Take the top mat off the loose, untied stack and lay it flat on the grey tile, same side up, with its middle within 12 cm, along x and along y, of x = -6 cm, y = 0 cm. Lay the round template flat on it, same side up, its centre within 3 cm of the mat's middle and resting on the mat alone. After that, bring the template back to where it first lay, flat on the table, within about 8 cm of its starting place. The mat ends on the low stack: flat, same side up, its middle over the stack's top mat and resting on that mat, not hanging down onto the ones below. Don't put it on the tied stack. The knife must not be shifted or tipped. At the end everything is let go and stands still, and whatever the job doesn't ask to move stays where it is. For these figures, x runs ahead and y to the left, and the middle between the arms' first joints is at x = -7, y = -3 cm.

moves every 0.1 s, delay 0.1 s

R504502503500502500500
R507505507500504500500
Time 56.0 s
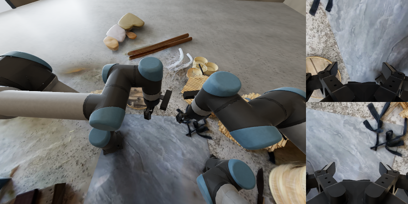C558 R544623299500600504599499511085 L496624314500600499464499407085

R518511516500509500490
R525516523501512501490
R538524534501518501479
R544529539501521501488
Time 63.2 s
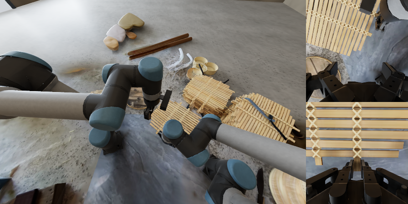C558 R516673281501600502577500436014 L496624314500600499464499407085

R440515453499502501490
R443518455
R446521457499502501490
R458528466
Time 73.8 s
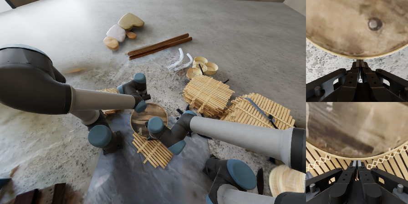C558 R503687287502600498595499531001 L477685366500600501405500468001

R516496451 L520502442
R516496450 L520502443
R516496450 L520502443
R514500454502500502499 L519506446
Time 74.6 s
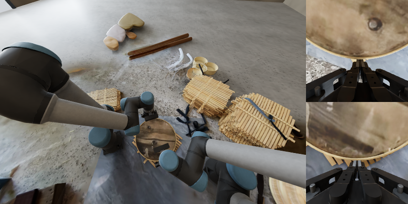C558 R515690253502600499595499532001 L490689332500600501405500468001

R498505498 L503509490
R497500501 L501504494
R497498502 L501502495
R496497503 L501501495
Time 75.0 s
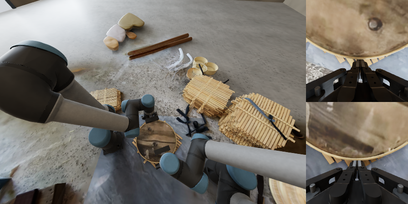C558 R516693251501600499595499532001 L490692330500600501405500468001

R496497503 L501501496
R496497503 L501500496
R496497503 L501500496
R497497503 L501500496
R497497503 L501500496
R497499503 L501502496
R496500504 L501504496
R496502504 L501505496
R496501503 L501505496
R497501503 L501503496
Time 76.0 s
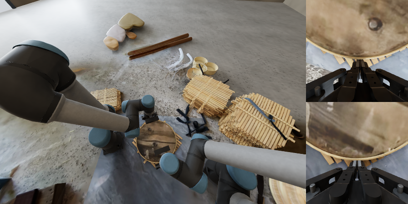C558 R516694251501600499595499532001 L490693330500600501405500468001

R497499504 L500503496
R497499503 L500502497
R497498502 L500502498
R498498499 L499501500
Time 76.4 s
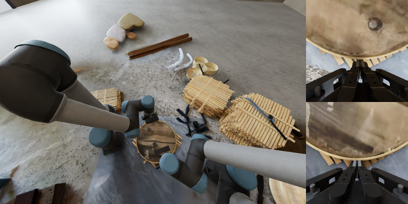C558 R516695251501600499595499532001 L490694330500600501405500468001

R500498497 L499500502
R501498493 L498499506
R502498490 L497499509
R502497489 L496499510
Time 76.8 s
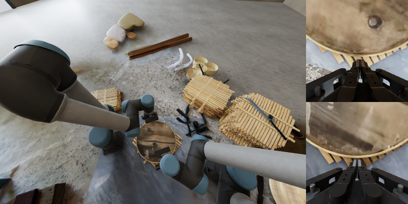C558 R516695250501600500595499531001 L490694331500600501405500469001

R502497490 L496499508
R501497494 L498500504
R500498497
hold
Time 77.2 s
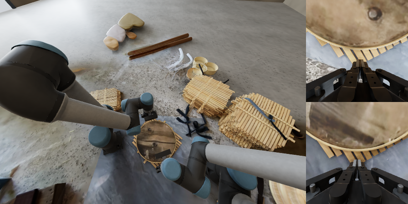C558 R517694247501600500595499531001 L489694334500600500405500469001

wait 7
R500501503 L502500497
R499502507 L503501494
R498502510 L504502491
R498502510 L504502491
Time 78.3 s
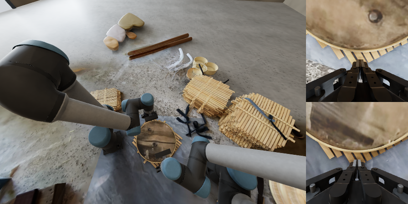C558 R517694248500600500595500531001 L489694333500600500405500469001

R498502508 L502502492
R498501507 L501502494
R497501506 L500501496
R497500505 L501501497
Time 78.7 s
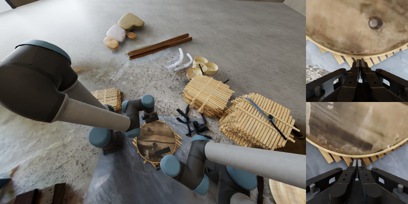C558 R516695250500600500595500531001 L490694330500600500405500469001

R498500504 L500501497
R498500504 L500501496
R498500505 L500501497
R498500505 L500501496
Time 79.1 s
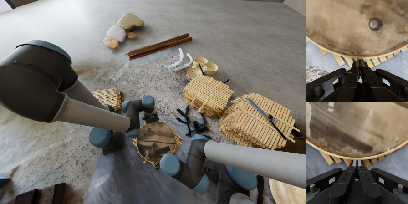C558 R516695251500600500595500532001 L491694330500600501405500469001

R498500505 L500501496
R498500505 L500501496
R498497506 L500498497
R497495506 L500496497
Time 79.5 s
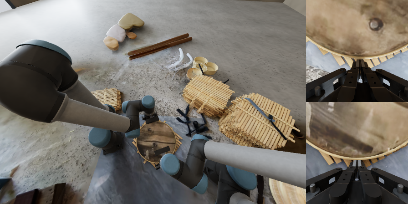C558 R516695251500600499595500532001 L491694330500600501405500468001

R496489509 L499490500
R494484512 L498486504
R488481528 L493483520
R483483541 L488485533
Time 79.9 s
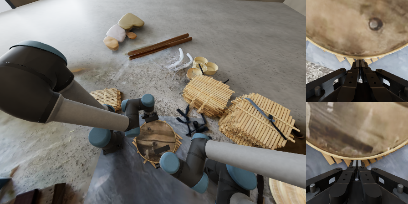C558 R516692253501600499595499532001 L490691331499600501405500469001

R479488554 L483489546
R478491557 L482493549
R477493559 L482495551
R477493559 L482495550
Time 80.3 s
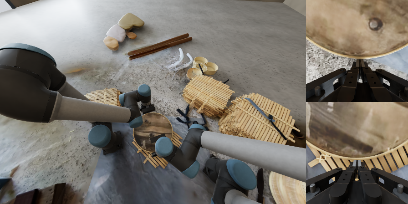C558 R509688269501600499595500532001 L484687348500600501405500469001

R478494559 L482496550
R478495559 L481497550
R478495559 L481498551
R478496559 L481498550
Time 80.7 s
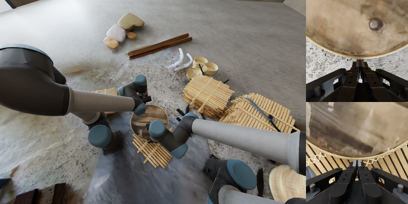C558 R502686288501600499595500532001 L477685367500600501405500468001

R479496560 L481499550
R479497559 L480499550
R479498560 L480500550
R479499560 L481501550
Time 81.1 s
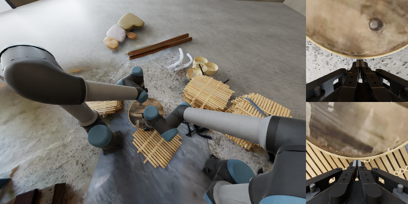C558 R495685307501600499595500532001 L470684386500600501405500469001

R480500560 L481503550
R480499560 L481504550
R480500560 L480504550
R480501559 L480504550
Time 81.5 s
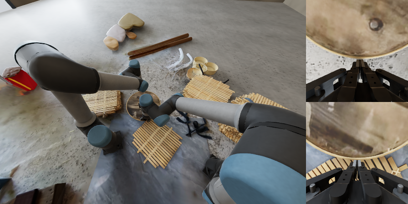C558 R488685326501600499595500532001 L463684405500600501405500469001

R480502559 L480504549
R480502559 L481505549
R483508553 L483511543
R486514547 L485518537
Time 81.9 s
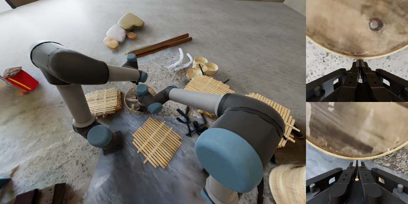C558 R480686345500600499595500532001 L456685424500600501405500469001

R491519533 L490523523
R495518524 L494522514
R498514514 L498517504
R499509511 L499512501
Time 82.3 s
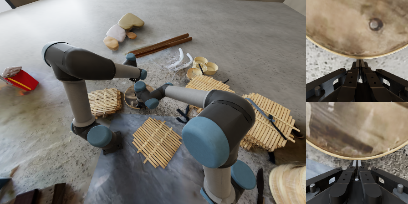C558 R477692355501600499595500532001 L452691433500600501405500469001

R500504509 L501507499
R500501508 L501505498
R500500508 L501503498
R500499507 L501503497
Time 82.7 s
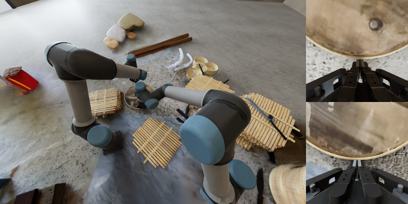C558 R477694355501600499595500532001 L452693434500600501405500469001

R500499507 L501503497
R500499507 L500503497
R500499507 L500503497
R500499507 L501503497
R500499507 L501503497
R500499507 L501503497
R500502507 L501506497
R500504506 L501508497
R500506506 L501509496
R500505506 L501508496
R501504506 L500508496
R500503506 L501507496
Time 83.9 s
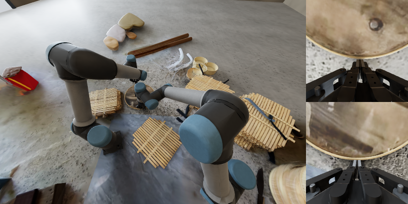C558 R477696356501600499595500532001 L452694434500600501405500469001

R501502505 L500506497
R501502504 L500505498
R502501502 L499505500
R502500499 L499503503
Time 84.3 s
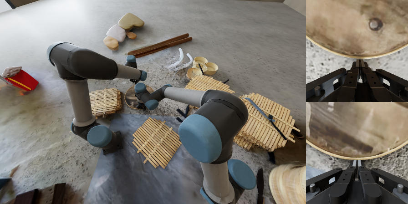C558 R477696356501600499595500532001 L452695434500600501405500469001

R503499496 L497502506
R503498494 L497502508
R502495496 L497498505
R501492498 L498494503
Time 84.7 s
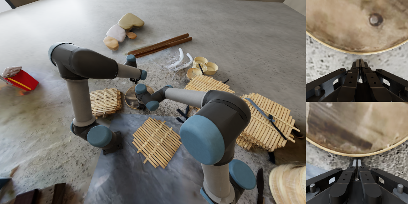C558 R478696354501600500595500531001 L451695437500600500405500469001

R502482499 L499483499
R503475497 L501474499
R517466491 L514471480500500500514
R530464486 L527475462
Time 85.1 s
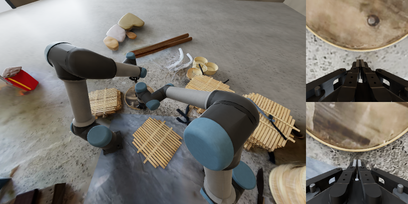C558 R479690352500600500595500531001 L452689436500600500405500469001

R550468480 L538485442500500500509
R559475478 L541492437
R567480476 L543498434
R566479476 L543498435500500500504
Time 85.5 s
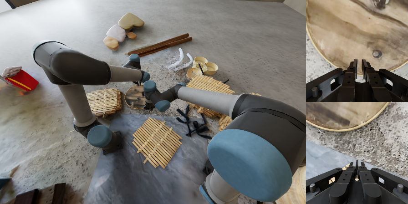C558 R496680345500600500595500532001 L464684417500600500405500469011

R566479476 L543499434500500500510
R566479477 L543499434500500500510
R566480477500503501514 L543499434500502500510
R566480476500506500512 L542499435500504500500
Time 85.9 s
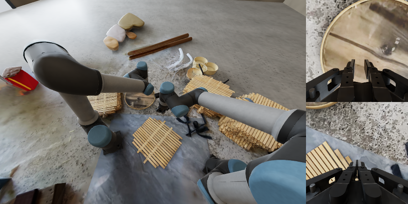C558 R520673335500600500595500531001 L479684393499600499405499469020

R566480475500508500527 L541500436500516499500
R566480475501508500515 L540501437501526499500
R564481476500508501527 L540501438501534499500
R562482477500508500515 L540501438500534500500
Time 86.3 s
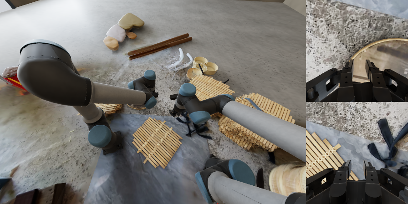C558 R543666326500600500597500523026 L494684370500600500401500490024

R552485481500506500521 L540502439500534500500
R544487484500505500509 L539503438500534500500
R528492490500503501511 L539503438500534500500
R520494493 L539502438500534500500
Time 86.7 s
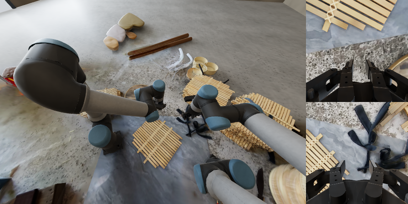C558 R561661319500600500599500515048 L508685348500600500405500532024

R508498497 L535507445500531500500
R504499499 L531513451500528500500
L519519470500517500500
L511521484500508500500
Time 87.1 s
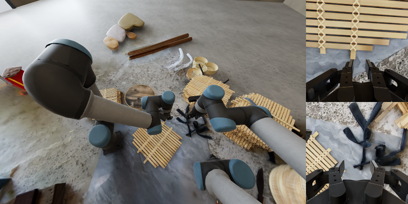C558 R565659317500600500599500514051 L520688329500600500423500564024

L502518497
L501513498
L499507499
L499504499
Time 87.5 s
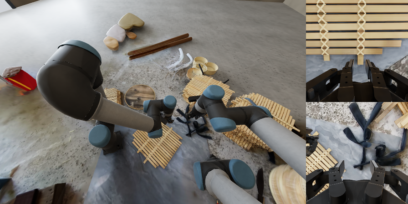C558 R565660318500600500599500514051 L522693327500600500426500567024

L498502500
L498502500
L499502500
hold
hold
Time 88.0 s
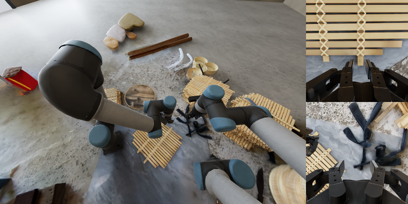C558 R565660318500600500599500514051 L522693327500600500426500567024

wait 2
L500501500
L500502500
L500503501
L500503501
L500503501
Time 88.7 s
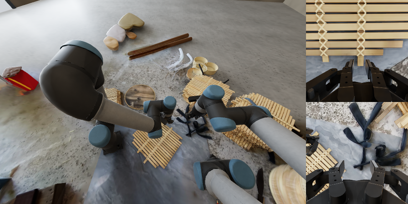C558 R565660318500600500599500514051 L522694327500600500426500567024

L499502501
L499502501
L499502501
L500503502
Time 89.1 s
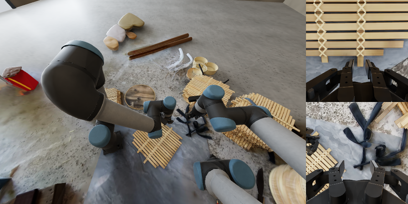C558 R565660318500600500599500514051 L522695327500600500426500567024

L500503502
L499503502
L499501501
L499502501
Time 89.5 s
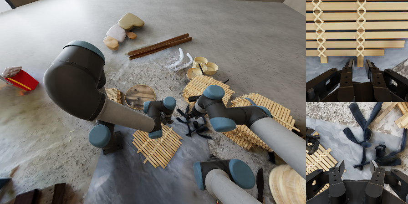C558 R565660318500600500599500514051 L522696327500600500426500567024

L500502501
L500502501
L500501501
L500501501
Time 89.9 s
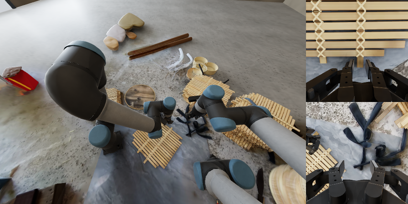C558 R565660318500600500599500514051 L522697327500600500426500567024

L500502501
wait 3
L499501501
hold
L500501500
L500501500
hold
hold
L500501500
hold
hold
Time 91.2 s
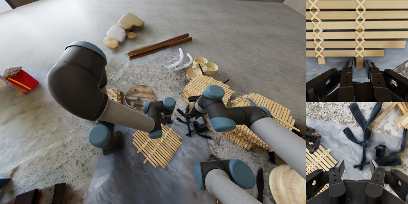C558 R565660318500600500599500514051 L522697328500600500426500567024

L500501500
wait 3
L500501500
hold
L500500500
hold
L500499500
L499498500
L499497500
L500498500
L501498500
L501497500
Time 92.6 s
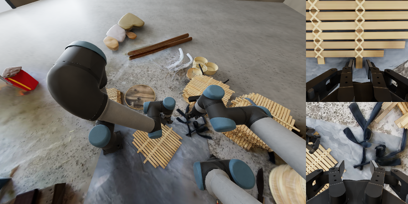C558 R565660318500600500599500514051 L522697328500600500426500567024

L501497500500500500476
L501498500500500500476
L501499500500500500476
L501499500500500500487
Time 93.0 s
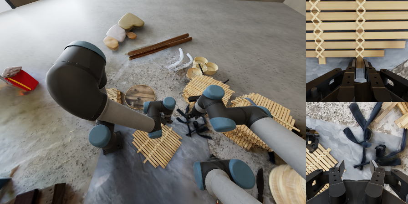C558 R565660318500600500599500514051 L522697328499600500426500567014

L501499500500500499486
L501499500500500499486
hold
hold
hold
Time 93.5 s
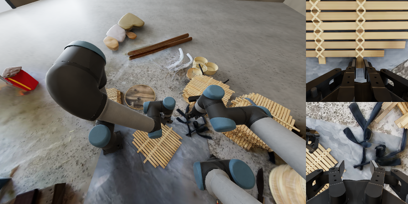C558 R565660318500600500599500514051 L522697328500600500426500567014

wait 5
L500497500
L500495501
L499488503
L499483505
L494474515500496500490
L490469525500493501490
